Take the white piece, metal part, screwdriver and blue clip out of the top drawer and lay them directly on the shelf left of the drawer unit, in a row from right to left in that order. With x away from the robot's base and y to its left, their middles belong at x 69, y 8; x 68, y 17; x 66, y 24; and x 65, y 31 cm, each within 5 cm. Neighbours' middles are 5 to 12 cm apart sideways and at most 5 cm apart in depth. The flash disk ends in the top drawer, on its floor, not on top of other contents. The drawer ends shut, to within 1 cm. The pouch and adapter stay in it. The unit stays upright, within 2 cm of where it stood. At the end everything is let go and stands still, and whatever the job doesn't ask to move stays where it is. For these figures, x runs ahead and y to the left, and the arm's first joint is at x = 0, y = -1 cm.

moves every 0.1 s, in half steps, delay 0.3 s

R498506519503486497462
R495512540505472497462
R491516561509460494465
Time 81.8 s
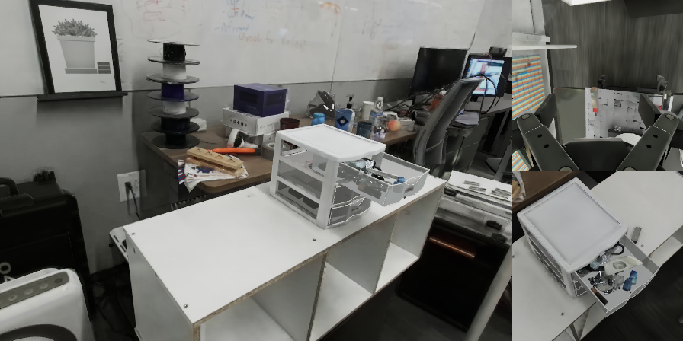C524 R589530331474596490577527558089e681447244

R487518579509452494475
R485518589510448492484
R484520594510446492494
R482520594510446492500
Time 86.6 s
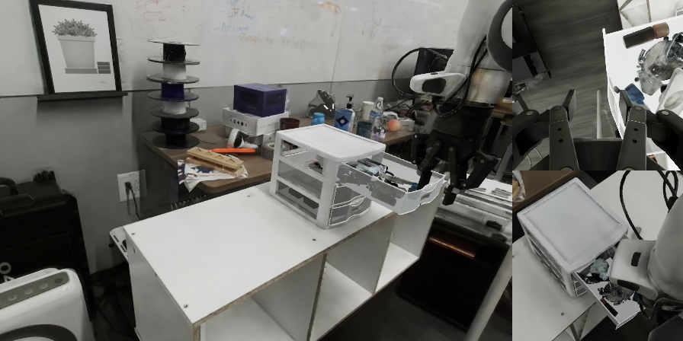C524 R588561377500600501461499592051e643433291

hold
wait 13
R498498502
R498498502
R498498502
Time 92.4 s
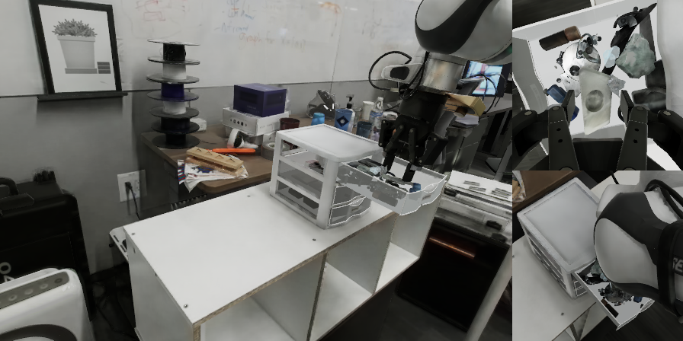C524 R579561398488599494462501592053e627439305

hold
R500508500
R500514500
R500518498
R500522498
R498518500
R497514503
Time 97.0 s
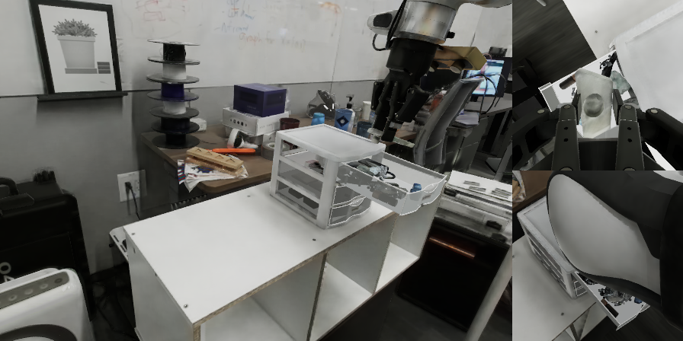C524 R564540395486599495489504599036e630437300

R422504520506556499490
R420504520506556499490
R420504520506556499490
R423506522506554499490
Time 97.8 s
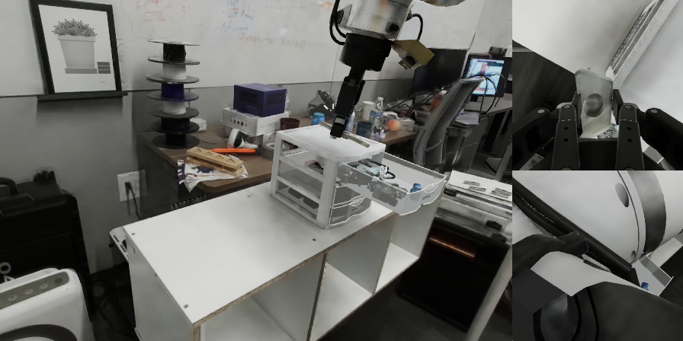C524 R543540397487599501541504591036e620441303

R445532521508556498490
R450538522508554498490
R456546522508554498490
R460550523508554498490
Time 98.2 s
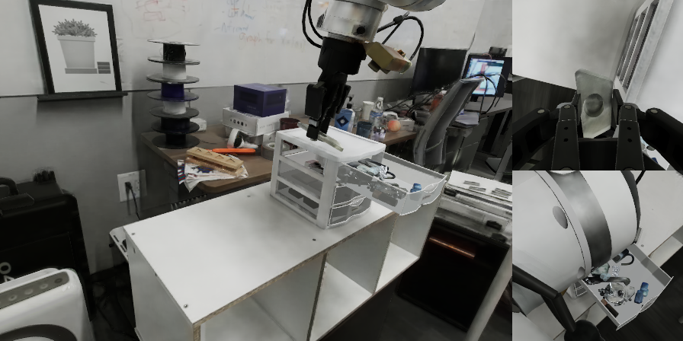C524 R534543397489599504563504577036e614444304

R464558522508554498490
R468562522508554498490
R469566519508554498490
R471568519508556498490
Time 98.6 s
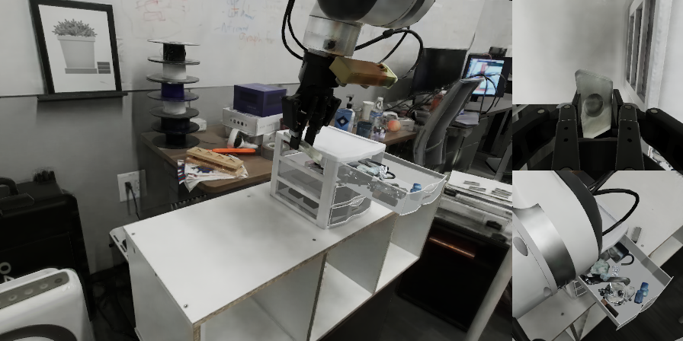C524 R528549398491599507581504558036e608447305

R473568516508556498490
R475568516508556500490
R477576515509542502490
R479586515507528503490
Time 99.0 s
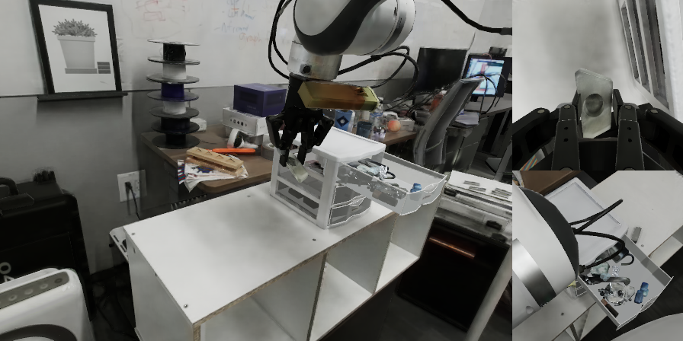C524 R525559399495599509594501535036e601452306

R483564516507516503490
R487566515507510503490
R487564513507506503490
R488564511505506505490
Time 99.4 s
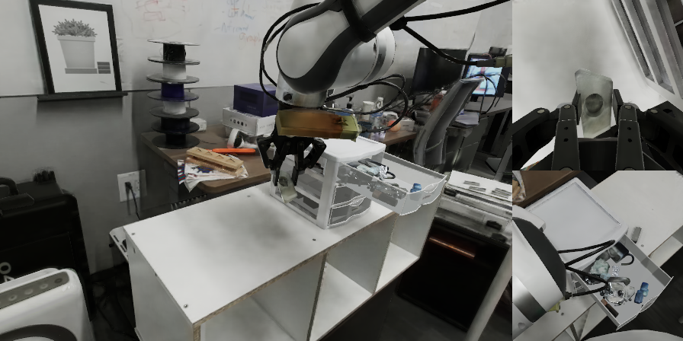C524 R523571399498599510599500516036e595458307

R488550509505504505490
R488544509505504505490
R488538511505504505490
R488532511503504505490
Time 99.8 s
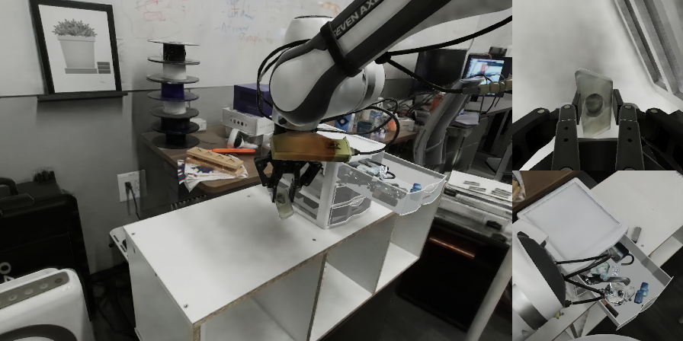C524 R523581400499599511599499514036e591462309

R490530510503502505490
R490522510503502505490
R490520508505502505490
R490518508505502505490
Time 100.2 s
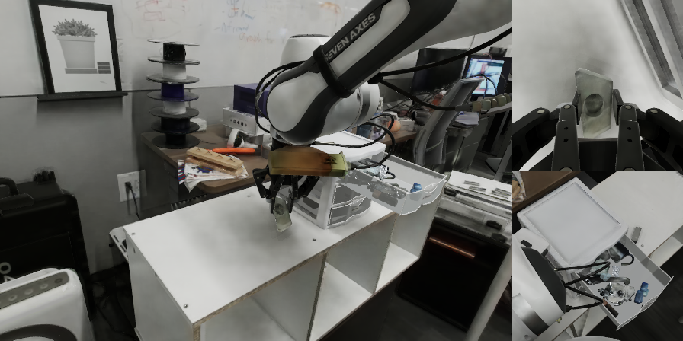C524 R523587400500599511599499514036e589465310

R490518508503502505490
R490520508503502505490
R490516508503502505490
R490510508505502505490
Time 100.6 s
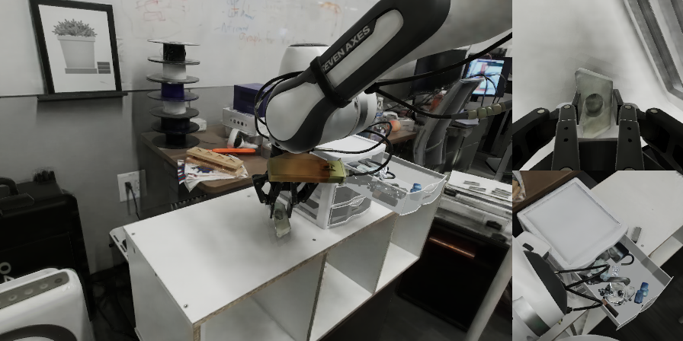C524 R523590400500599512599499514036e588467310

R490506508505502505490
R490502508505502505490
R490500508503502505490
R492500508503502505490
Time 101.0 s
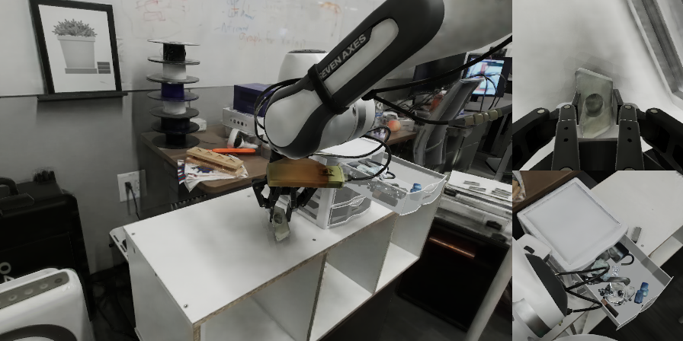C524 R523592400500599511599499513036e588468311

R493502506
R497502503
hold
hold
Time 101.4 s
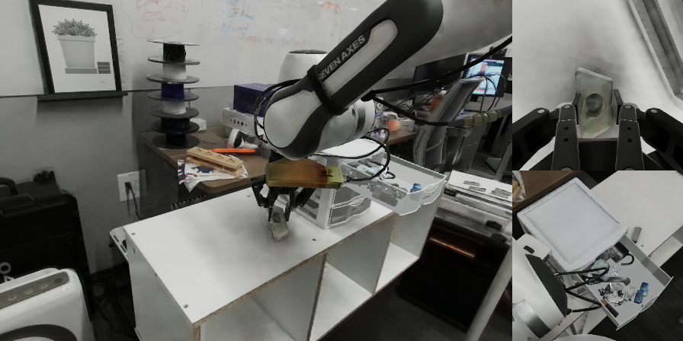C524 R522592401498599512599500513036e587468311

hold
hold
R502500500500500500514
R502500498500500500513
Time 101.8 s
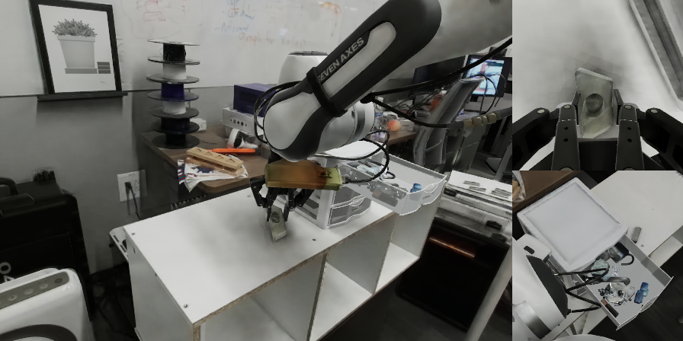C524 R521592401497599513599501513036e587468311

R502500498500500500513
R502500498500500500506
hold
hold
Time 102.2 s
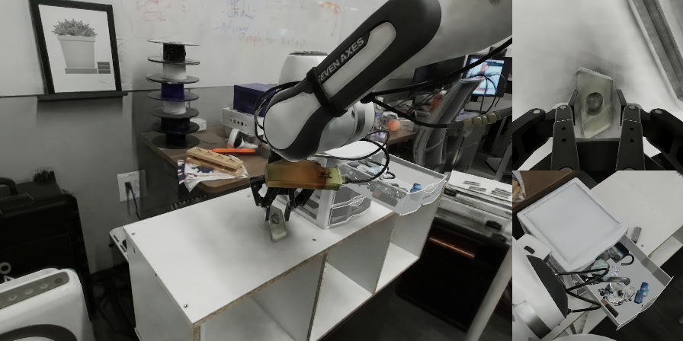C524 R521592401497599513599501513046e587468311

R502476498
R502454498
R502410498
R505372497
R515356493499498496519
R524354486496496493519
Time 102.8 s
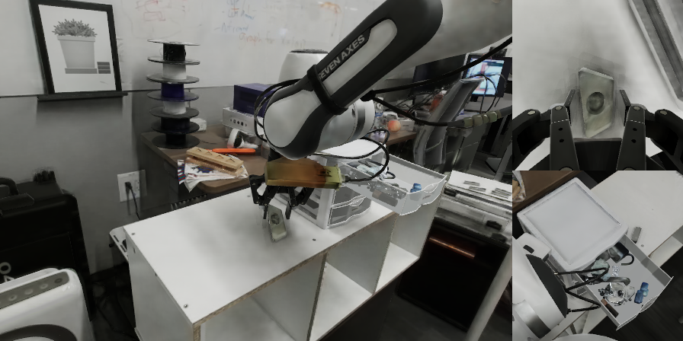C524 R520590401496599514599502513049e588467311

R531372483496482491516
R537392481496468491507
R543408482494454491500
R549416483494448491500
